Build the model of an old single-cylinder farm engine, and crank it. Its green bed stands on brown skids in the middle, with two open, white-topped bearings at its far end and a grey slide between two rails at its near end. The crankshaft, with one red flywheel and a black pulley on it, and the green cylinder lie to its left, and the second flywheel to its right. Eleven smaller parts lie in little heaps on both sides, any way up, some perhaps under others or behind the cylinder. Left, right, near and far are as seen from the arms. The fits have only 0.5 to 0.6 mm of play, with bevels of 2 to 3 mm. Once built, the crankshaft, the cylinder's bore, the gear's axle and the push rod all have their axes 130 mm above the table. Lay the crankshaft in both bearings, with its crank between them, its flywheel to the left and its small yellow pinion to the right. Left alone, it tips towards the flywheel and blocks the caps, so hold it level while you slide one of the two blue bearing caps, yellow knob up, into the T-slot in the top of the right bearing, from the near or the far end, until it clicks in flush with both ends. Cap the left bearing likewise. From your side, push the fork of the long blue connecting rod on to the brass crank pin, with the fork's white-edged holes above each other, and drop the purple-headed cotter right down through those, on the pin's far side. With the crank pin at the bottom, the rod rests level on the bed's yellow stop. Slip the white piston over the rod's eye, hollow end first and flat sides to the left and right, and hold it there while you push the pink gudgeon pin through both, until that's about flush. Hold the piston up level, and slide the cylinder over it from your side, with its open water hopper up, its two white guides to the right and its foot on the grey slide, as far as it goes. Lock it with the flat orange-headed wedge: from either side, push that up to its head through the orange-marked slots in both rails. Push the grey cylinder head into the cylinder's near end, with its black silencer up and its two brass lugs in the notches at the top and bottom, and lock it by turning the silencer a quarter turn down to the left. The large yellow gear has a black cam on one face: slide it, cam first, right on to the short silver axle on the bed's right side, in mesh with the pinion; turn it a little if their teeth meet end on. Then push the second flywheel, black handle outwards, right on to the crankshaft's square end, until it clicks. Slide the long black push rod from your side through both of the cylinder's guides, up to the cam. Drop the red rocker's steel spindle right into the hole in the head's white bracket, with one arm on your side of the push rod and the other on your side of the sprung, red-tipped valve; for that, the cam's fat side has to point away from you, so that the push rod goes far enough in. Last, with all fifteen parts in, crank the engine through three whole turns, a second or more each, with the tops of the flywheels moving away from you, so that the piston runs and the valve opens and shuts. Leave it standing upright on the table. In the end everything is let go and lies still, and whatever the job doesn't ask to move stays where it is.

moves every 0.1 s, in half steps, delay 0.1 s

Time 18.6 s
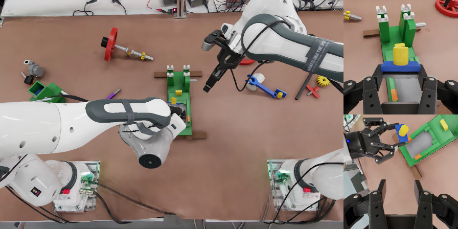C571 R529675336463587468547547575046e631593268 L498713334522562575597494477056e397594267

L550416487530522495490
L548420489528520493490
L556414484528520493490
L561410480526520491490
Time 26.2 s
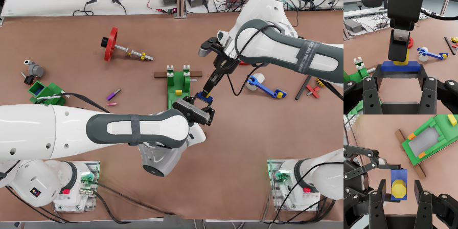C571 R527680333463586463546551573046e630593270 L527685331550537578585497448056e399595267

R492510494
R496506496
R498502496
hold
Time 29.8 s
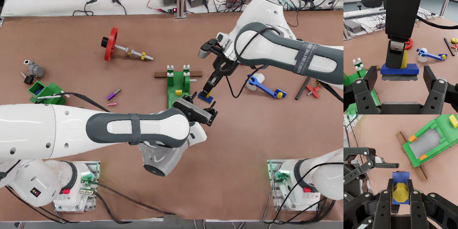C571 R526682332462585464545552573023e630593270 L528684331550537578585496448074e399595267

L492506500
L492504500
L494502502
L494498502
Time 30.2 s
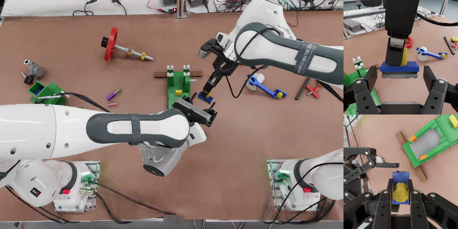C571 R526682332462585464545552573023e630593270 L528685331550538578585496447074e399595267

L496498502
L496498502
L494498502
L494498502
L496498502
L496498502
L496498502
L496498502
R506496508 L490494494
R510492514 L484490484
R519488525500502498490 L477484471
R525486533502502496490 L469478461
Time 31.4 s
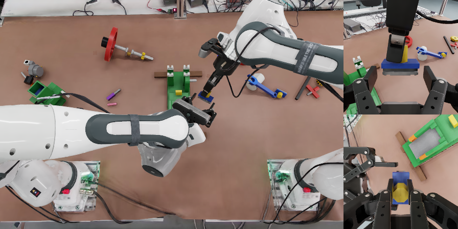C571 R527681334461585464546552572023e630593270 L527685329551538577584497446074e397594265

R541492537506502492490 L453474457502496500500
R557498538508504488490 L437474454500492502500
R569510528512506482490 L417482480500488506500
R578516516515510478490 L404488503500486508500
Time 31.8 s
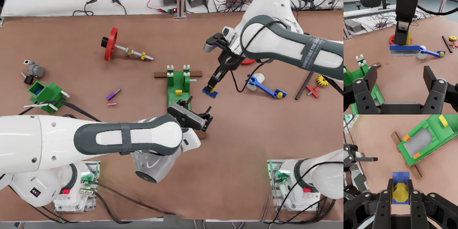C571 R533680338463587467549549573023e631593269 L521683325550538578585497447074e393593259

R578522504515512476490 L403496523500484510500
R580524492517514474490 L401502539498482512500
R582524488519514474490 L405506547496480516500
R582524488521514475490 L407508552496478516500
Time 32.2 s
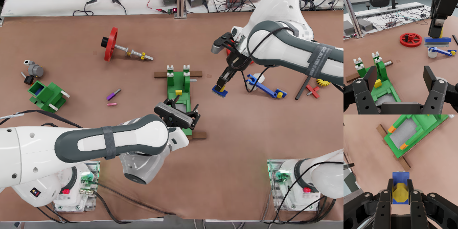C571 R543682338472592473557539572023e634592263 L508683330543539582588501453074e386592252

R564520492517512480490 L429504538496484514500
R566518494519512480490 L431504538494482514471
R570520496519512478490 L429506542492480518471
R578520496521514475490 L421506550491478520472
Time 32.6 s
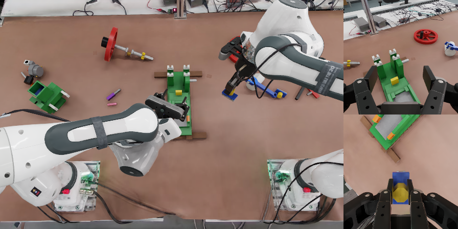C571 R552684336479596480564529571023e637593256 L498684337533543584592506461056e384592250

R560516498519512480490 L439504538494484516489
R560514500519512480490 L439504542492482516500
R566514502521512481490 L437506546490480518500
R570514504521512479490 L433506552489478522500
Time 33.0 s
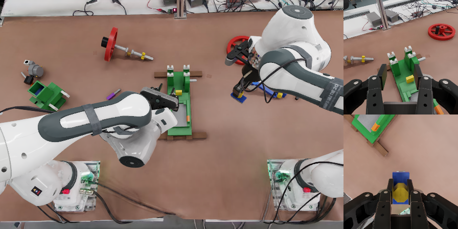C571 R562686334489599487571516568023e639594248 L488685345520549585594513470045e383592250

R570512506521510481490 L430506562487478524500
R566510506518510482490 L432508568483478524500
R558506508516508486490 L442506564483478522500
R550504509514506488490 L452506571481480522500
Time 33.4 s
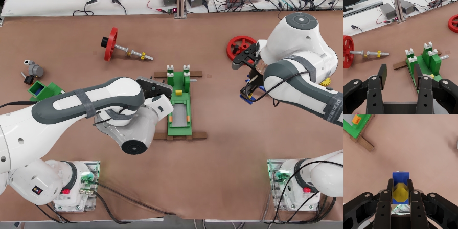C571 R570688334496600492575508566023e641595243 L477686354508554584595521478045e382592251

R544502509512504490490 L458510575479480521500
R540502509512504492490 L466518577477482521500
R530502509510502492490 L468528583475482521500
R522500509510502494490 L470538587471482519500
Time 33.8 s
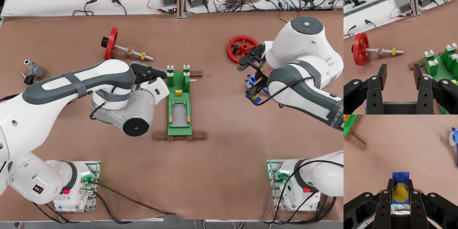C571 R575688334499600495576504565023e642596240 L468684364495558581595528485045e383592254

R514500508508502496490 L472544589469482519500
R510498508508500496490 L484540570474486515500
R508500510508500496490 L484540568474488515500
R508500510508500496490 L480540567472488515500
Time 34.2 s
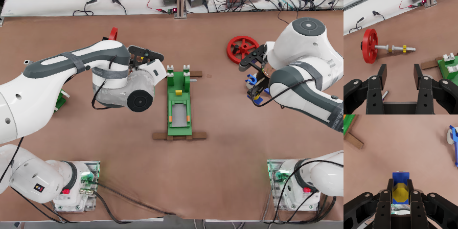C571 R575688334499600495576504564023e642596239 L461687377484565574594534490045e386592262

R508500510508500496490 L472540575470488515500
R508500510508500496490 L482536562474490513500
R508498510508500496490 L478540565472490511500
R506498508506500498490 L476544567468490511500
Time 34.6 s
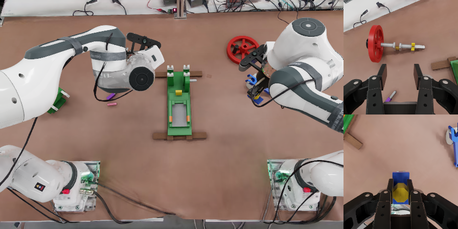C571 R576688335500600497577502564023e642596239 L454688386477571567592538491045e389593269

R504498504 L468546573466488513500
L478542563470490511500
L478544565468492509500
L476548565466492507500
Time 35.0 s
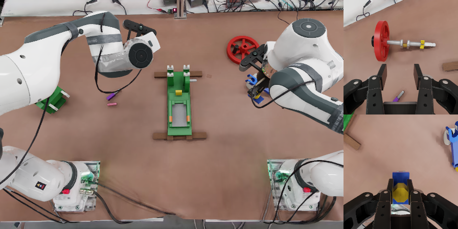C571 R576688335500600498576501564023e642596238 L447690395471576558591541492045e390594277

L468550571462492507500
L478546559468494505500
L476548561468494503500
L476550561466494503500
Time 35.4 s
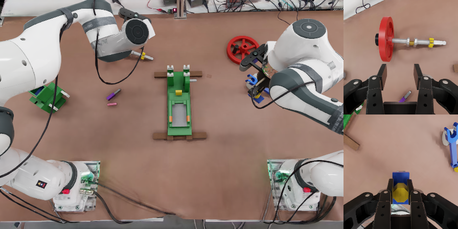C571 R577688335501600499577500564023e642596238 L441692404468581550590542491045e392596284

L468552567464496503500
L478548557468496501500
L478552561470498499500
L476556561470498497500
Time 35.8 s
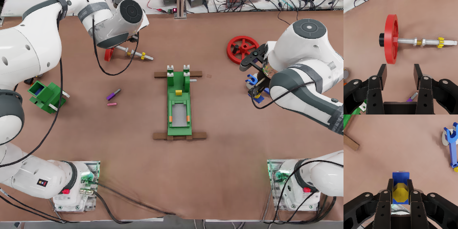C571 R577688335501600499577500564023e642596238 L433695413466585540590542489045e392600292

L470558565468498497500
L479552553472498497500
L476556557474500495500
L479558555474500495500
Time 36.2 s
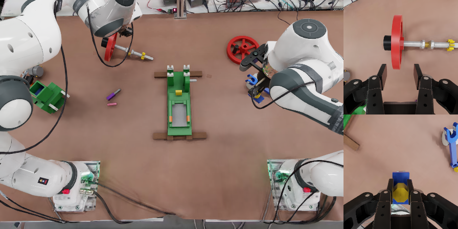C571 R577688335500600499577500564023e642596238 L426698421465588533590541487045e392603299

L477558553474500495500
L487554542478500495500
L495558534480502495500
L501562522482502496500
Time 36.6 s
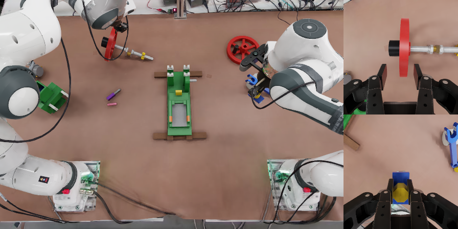C571 R577688335500600499576501564023e642596238 L420701429466590528591539485045e392607306

L504562516482502496500
L504560514482502496500
L510552510484502496500
L512550508486502496500
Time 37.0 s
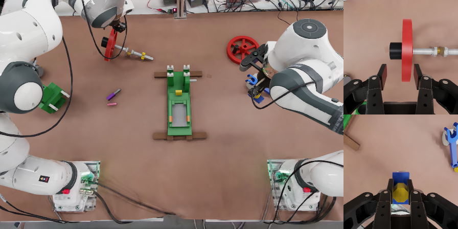C571 R577688335500600499576501564023e643596238 L417705431466590526591539484045e392609309

L514550504486502496500
L514552502488502496500
L514554504488502494500
L512556506488502494500
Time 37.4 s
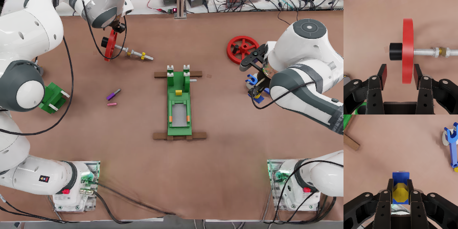C571 R577688335500600499576501564023e643596238 L417707431466590525591539484045e392610310

L512552504488502494500
L514548502488502496500
L518542500488504496500
L520538501490504496500
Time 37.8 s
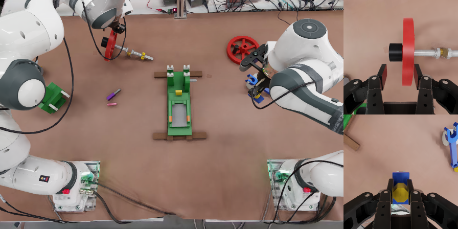C571 R577688335500600499576501564023e643596238 L416709432466591525591539484045e391611311

L520536501490504496500
L520538501490502496500
L518538500490502496500
L518538500490502496500
L518538500490502496500
L518538500488502496500
L518538500488502496500
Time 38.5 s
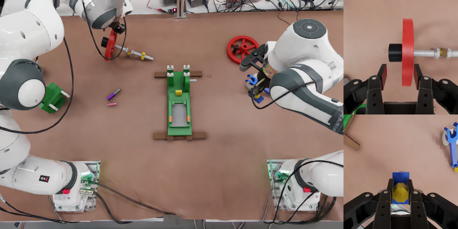C571 R577688335500600499576501564023e643596238 L416709432466591525591538484045e392611311

L516534500490502496500
L514528500492502498500
L514522500492502498500
L514520500492502498500
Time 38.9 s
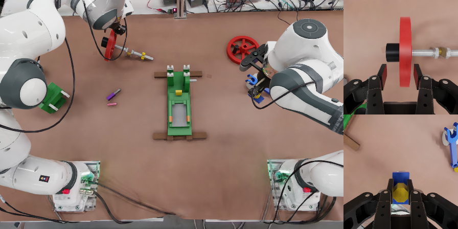C571 R577688335500600499576501564023e643596238 L417711432467591524591538483045e392612312

L514520500492502498500
L514520500492502498500
L514522500492502498500
L514522498492502498500
L512520500494502498500
L510516498494500498500
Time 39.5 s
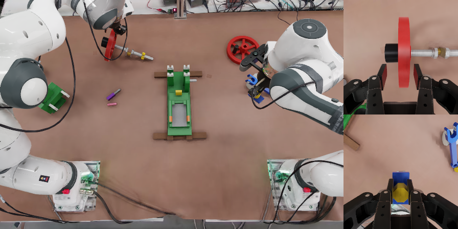C571 R577688335500600499576501564023e643596238 L417712432467592523591537482045e392612312

L510514498
L510512498
L510512498
L510514498
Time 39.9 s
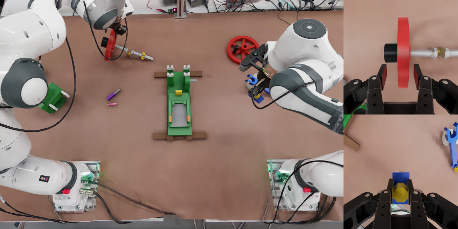C571 R577688335500600499576501564023e643596238 L417712432468592523592536482045e392612313

L508512500
L504510500
L502506498
L502502498
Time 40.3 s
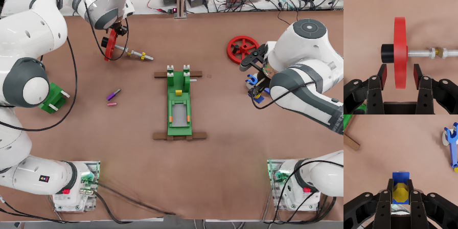C571 R577688335500600499576501564023e643596238 L418713432469592522592536482045e392613313

hold
hold
L500502496
L500504496
L500504498
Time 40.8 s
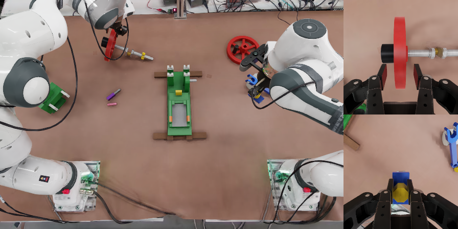C571 R577688335500600499576501564023e643596238 L418713432469592522592536482045e392613313

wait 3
L496506496
L494512494500498498500
L492518496
L490522496
